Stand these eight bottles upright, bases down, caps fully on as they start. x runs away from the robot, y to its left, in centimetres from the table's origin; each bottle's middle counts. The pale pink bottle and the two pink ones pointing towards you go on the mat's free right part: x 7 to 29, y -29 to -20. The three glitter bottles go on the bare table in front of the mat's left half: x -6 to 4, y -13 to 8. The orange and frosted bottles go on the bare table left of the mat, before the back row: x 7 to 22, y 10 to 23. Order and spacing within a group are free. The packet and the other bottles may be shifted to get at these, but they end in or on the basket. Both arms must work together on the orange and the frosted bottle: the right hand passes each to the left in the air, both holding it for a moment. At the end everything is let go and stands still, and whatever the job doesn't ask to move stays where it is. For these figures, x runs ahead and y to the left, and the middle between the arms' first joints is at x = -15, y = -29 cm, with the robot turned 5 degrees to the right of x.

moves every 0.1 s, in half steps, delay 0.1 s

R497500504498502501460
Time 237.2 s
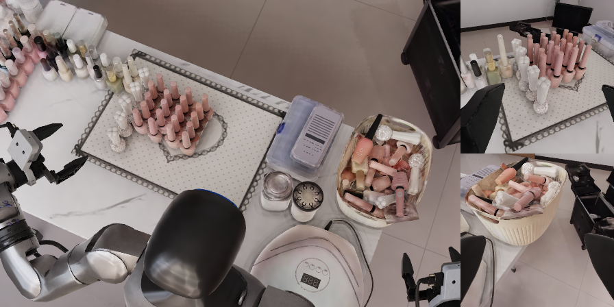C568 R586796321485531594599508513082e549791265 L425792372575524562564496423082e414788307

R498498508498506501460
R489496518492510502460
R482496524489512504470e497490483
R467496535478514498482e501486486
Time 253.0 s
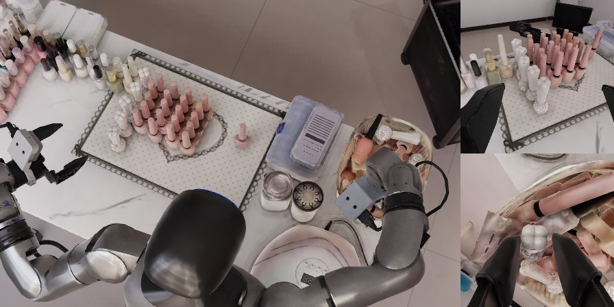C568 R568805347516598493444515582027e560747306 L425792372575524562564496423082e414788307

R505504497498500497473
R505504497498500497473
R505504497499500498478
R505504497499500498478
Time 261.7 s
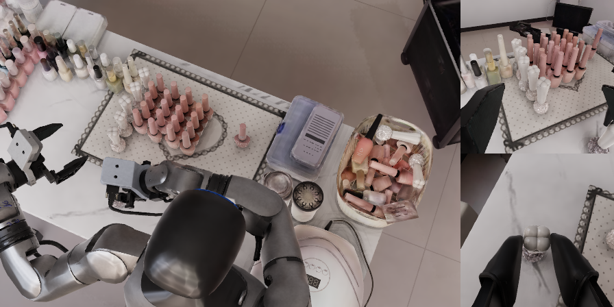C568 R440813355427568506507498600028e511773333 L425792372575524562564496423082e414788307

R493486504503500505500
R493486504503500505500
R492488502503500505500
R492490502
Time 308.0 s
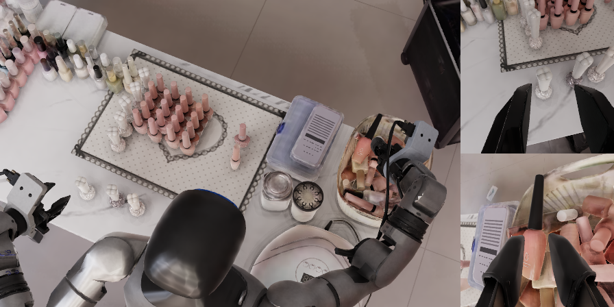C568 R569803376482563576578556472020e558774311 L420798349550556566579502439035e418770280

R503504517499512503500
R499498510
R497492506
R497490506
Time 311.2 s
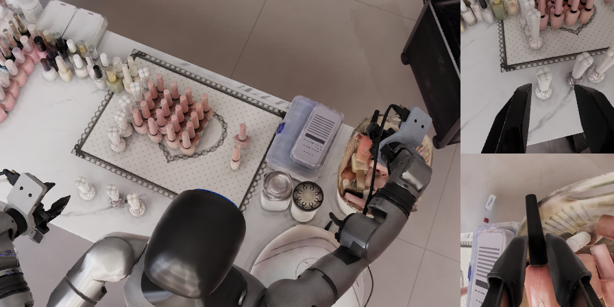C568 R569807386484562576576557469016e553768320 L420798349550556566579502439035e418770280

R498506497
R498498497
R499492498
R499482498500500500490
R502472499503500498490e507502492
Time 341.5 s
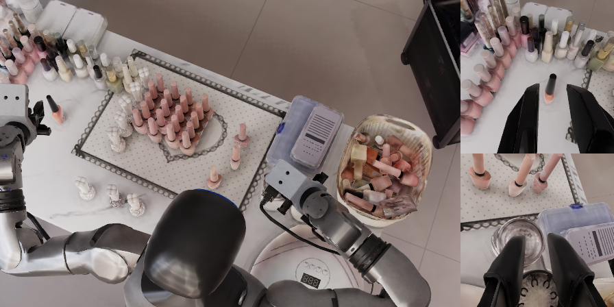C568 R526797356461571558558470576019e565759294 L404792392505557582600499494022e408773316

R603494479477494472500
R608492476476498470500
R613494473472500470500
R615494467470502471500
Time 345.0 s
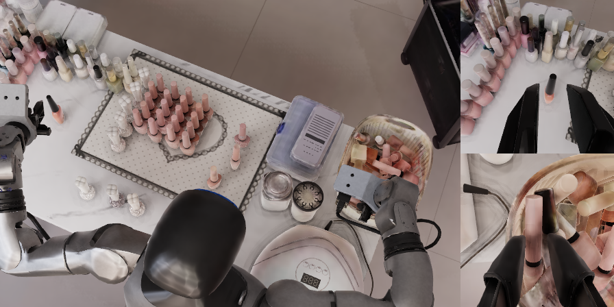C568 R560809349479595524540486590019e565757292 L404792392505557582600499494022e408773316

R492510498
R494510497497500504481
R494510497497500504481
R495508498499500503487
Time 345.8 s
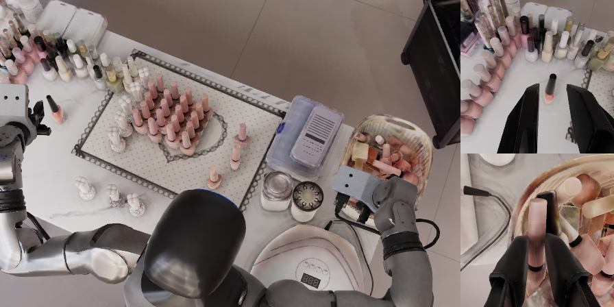C568 R560809349479595523540487591013e565758292 L404792392505557582600499494022e408773316

R497506499
R497506499
R496506497
R497506499
R497506499
R497506499
R496506497
R497506499
R497506499
R496506497
R497506499
R496506497
R497506499
R497506499
R497506499
R496504497498500505490
R498502497500500509490
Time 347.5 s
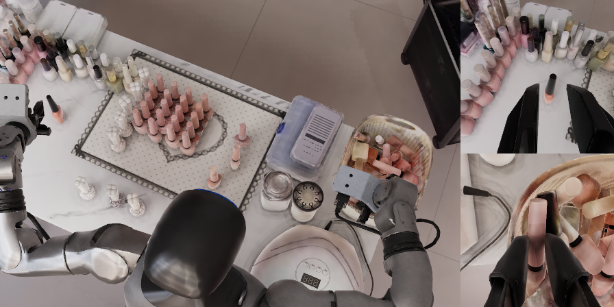C568 R560809349478595523540487591013e565758292 L404792392505557582600499494022e408773316

R501494497506502519490
R501488497509502527490
R503478498513502532490
R502472499514502533490
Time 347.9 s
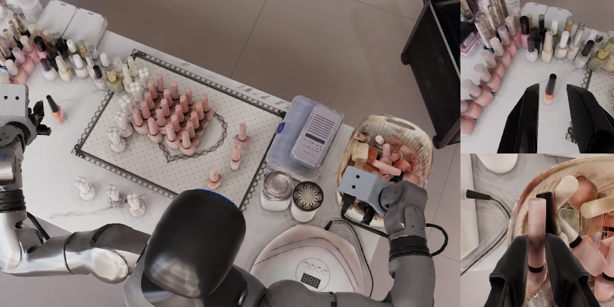C568 R561808348467590527541488590013e565758291 L404792392505557582600499494022e408773316

R494468501516502532490
R488464507516502532490
R478464510514500529490
R472466511512500525490
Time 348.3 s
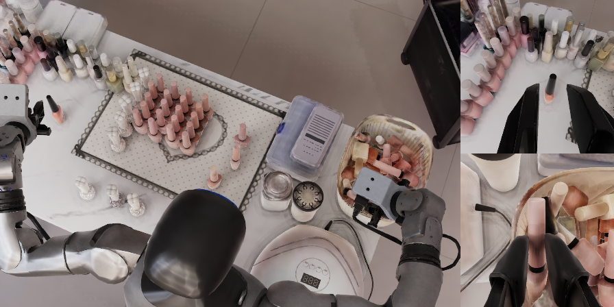C568 R560805348454582533545489589013e565758289 L404792392505557582600499494022e408773316

R464468513508498518490
R460468515505496513490
R461464524504490503490
R463460528503486496490
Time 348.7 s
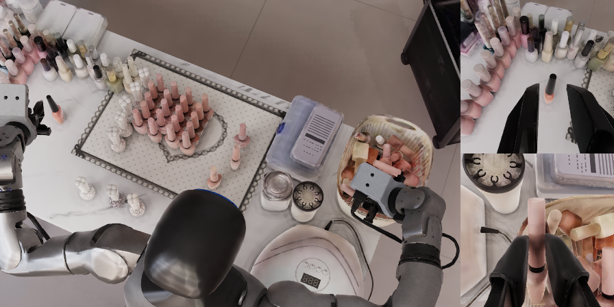C568 R554800351446576535544490589013e565758291 L404792392505557582600499494022e408773316

R495464544505492481490
R533472555509502467490
R561488564511512462490
R573502564510518460490
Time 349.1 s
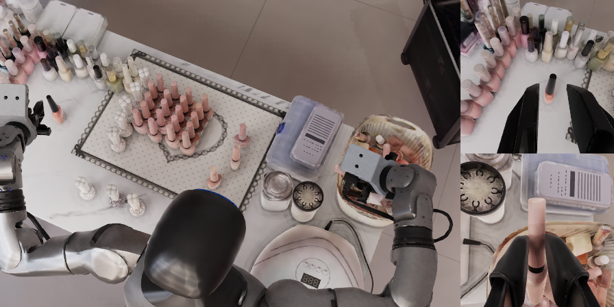C568 R554795359454581537539482590013e564758296 L404792392505557582600499494022e408773316

R573518564508522461490
R572524563508522461490
R562528552503518464490
R554528543500516468490
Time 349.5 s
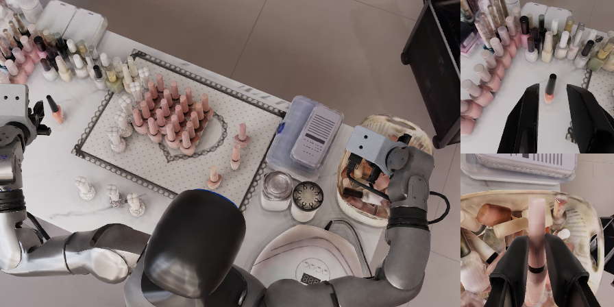C568 R566800371479587545544467584013e562760305 L404792392505557582600499494022e408773316

R545528534495512471490
R539530529493510472490
R527524519489506476490
R522520511488504479490
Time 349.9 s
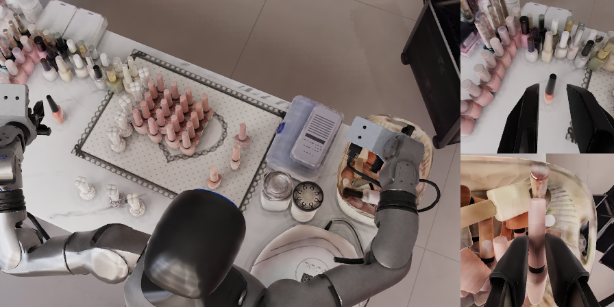C568 R572806377496590542543463583013e559762312 L404792392505557582600499494022e408773316

R512516500485502486490
R507512496485500490490
R501504497490498494514
R503500496494498497510
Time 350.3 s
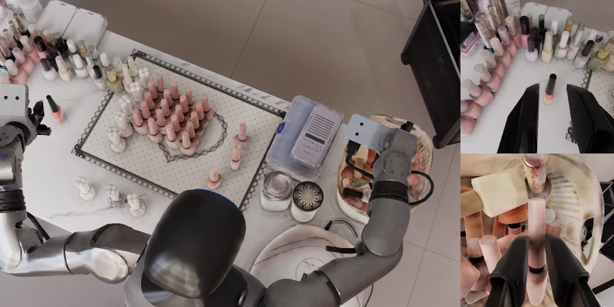C568 R573809377502593536542466584015e556763316 L404792392505557582600499494022e408773316

R501498497497498499507
R498494501
R498494501
R498494501
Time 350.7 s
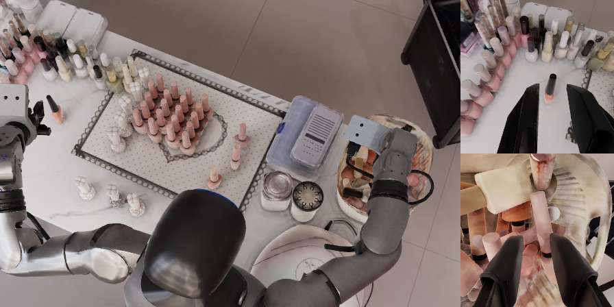C568 R574809377502594535542468585022e556763317 L404792392505557582600499494022e408773316

R500486500
R502476499
R497466486500498500508
R492462474498496501508e518490471
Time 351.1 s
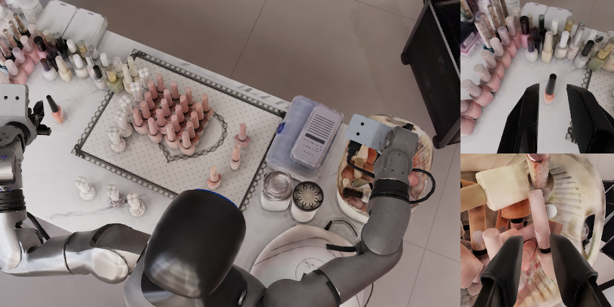C568 R574806376503594534541467585025e557761315 L404792392505557582600499494022e408773316

R481462453492488502506e527488455
R470464443489482501500
R470470423487480498500
R460478417487478498500
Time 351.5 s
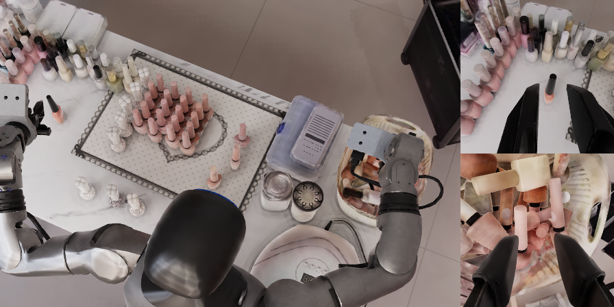C568 R573801367501595530536472589030e561759307 L404792392505557582600499494022e408773316

R457490416489478497500
R453498421491478496500
R460518445496484493500
R469530465502490492500
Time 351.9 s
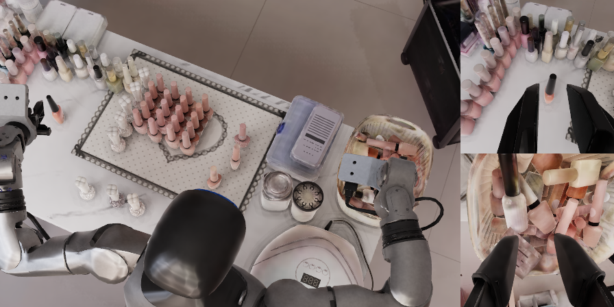C568 R567799353503597523524477594030e564755296 L404792392505557582600499494022e408773316

R481534487506496494500
R493528495506498494500
R498514501
R502506499
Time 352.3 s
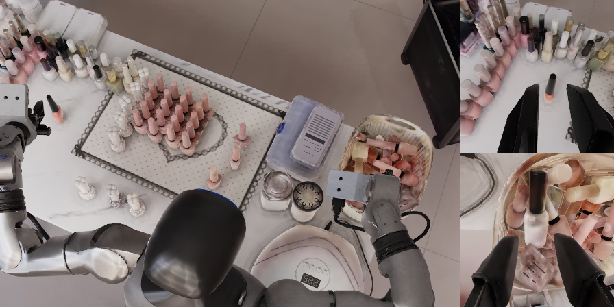C568 R564804350505596526520473594030e565755292 L404792392505557582600499494022e408773316

hold
R503502498
R503502498
R503502498
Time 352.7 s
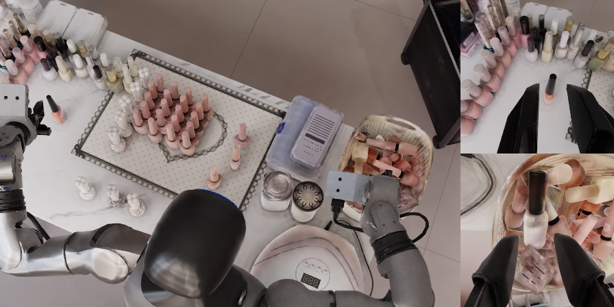C568 R564804350505596526520473594030e565755292 L404792392505557582600499494022e408773316

hold
hold
hold
hold
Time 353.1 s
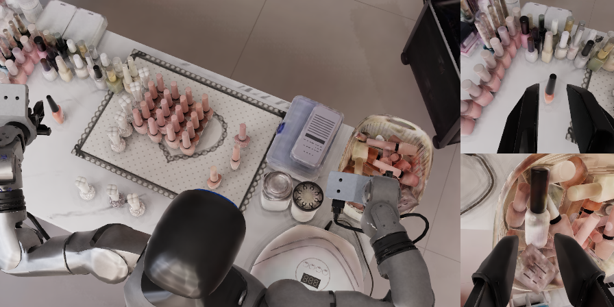C568 R564804350505596526520473594030e565755292 L404792392505557582600499494022e408773316

R499506503
R500514504
R499522507501502502500
R498530508
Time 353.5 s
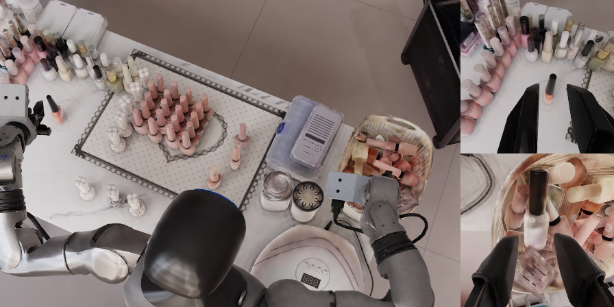C568 R564805350505596527520473594030e565756292 L404792392505557582600499494022e408773316

R498528508
R499524507502502499500
R501520506
R500520504
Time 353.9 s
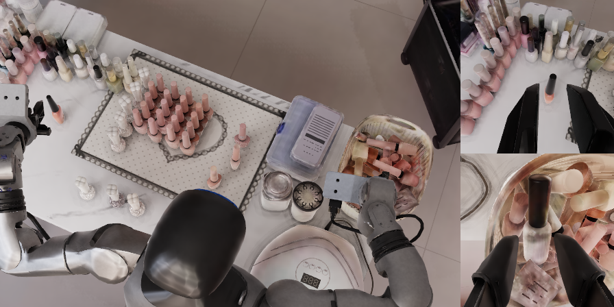C568 R564810352505596528521472594030e565758294 L404792392505557582600499494022e408773316

R498518505
R500518504
R500512500
R499508498
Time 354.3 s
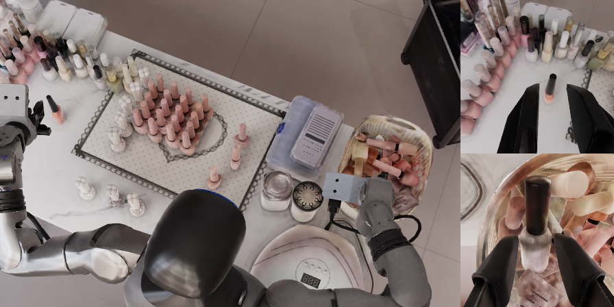C568 R564812353506596529521471593030e565759294 L404792392505557582600499494022e408773316

R496506497497500502470
R496506497497500502470
R497504499498500501475
R497504499498498501475
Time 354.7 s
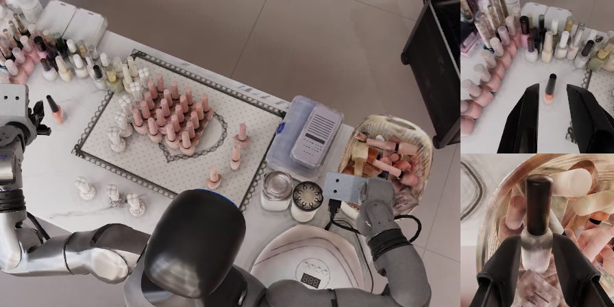C568 R564812353506596528521471593025e565760295 L404792392505557582600499494022e408773316

R497504499498498501475
R497504499
R497504499
R499504498498500505490
R498504497499500507490
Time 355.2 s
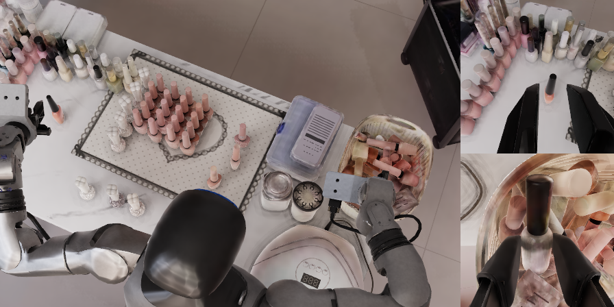C568 R564812353505596528521471593025e565760294 L404792392505557582600499494022e408773316

R498500497501500518490
R498498497502502529490
R495490498505500538490
R494482501507502542490
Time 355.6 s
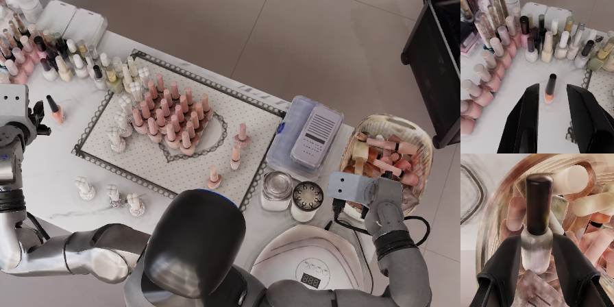C568 R564812352493596529525474593025e565760293 L404792392505557582600499494023e408773316

R487474505509500541490
R481470511510500538490
R476466514509500527490
R474462515508500518490
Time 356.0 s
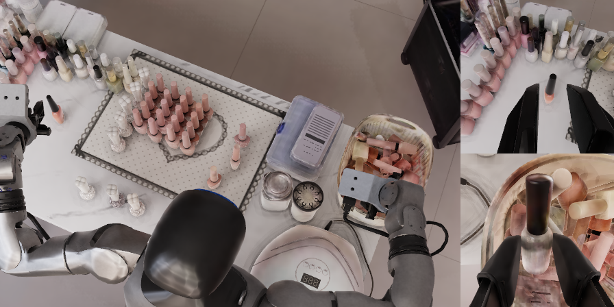C568 R562810353474591532530477592025e565759292 L404792392505557582600499494022e408773316

R473452517508498509490
R478440517511496503490
R485442513512496500490
R490454506509496500490
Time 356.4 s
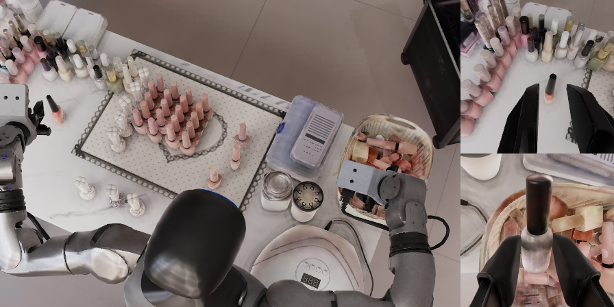C568 R559802355472589535529473592025e565758292 L404792392505557582600499494022e408773316

R491470505505498502490
R494480506
R496486505
R497488504
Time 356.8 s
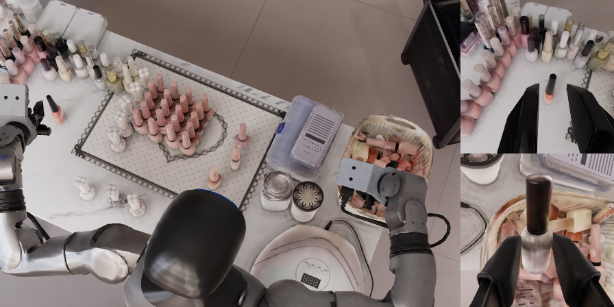C568 R559800355472589535528473592025e565757292 L404792392505557582600499494022e408773316

R496488505
R496488505
R497490504
R498494501
